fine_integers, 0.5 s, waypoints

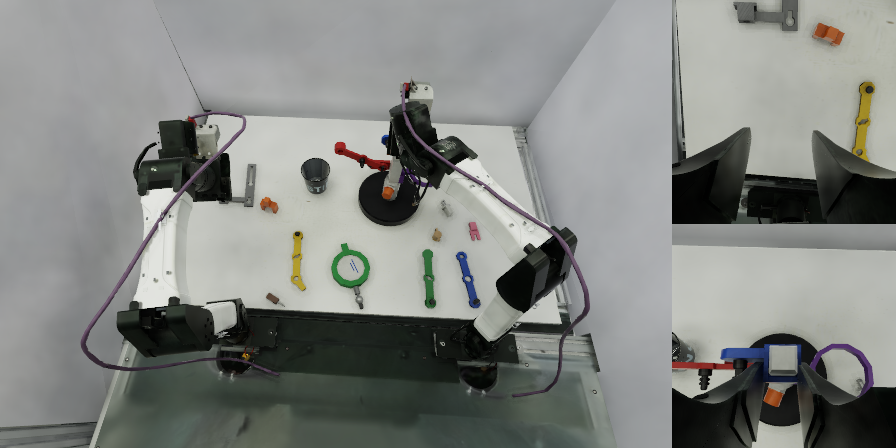R 423 -88 288, 88 0 -48, 1 -100 2, 28. L 267 348 251, 57 6 -82, 10 -100 0, 50. Camera -159 42 930, 47 3 -88, 6 -100 0
42337,-8792,28756,26951,313,15895,2769,26745,34752,25067,-29659,-1469,-9317,4989

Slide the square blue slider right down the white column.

42220,-8714,25558,27011,415,16073,0,26726,34751,25080,-29649,-1470,-9297,5002
